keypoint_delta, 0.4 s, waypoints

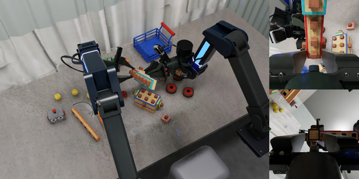R 39 839 690, -91 0 -41, 33 -60 -73, 45. L -16 817 681, 81 53 24, -25 69 -68, 31. Camera 1037, 0 81 59, 100 1 0

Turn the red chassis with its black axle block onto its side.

R486500494497503506499497500 L500500500508479521492522479
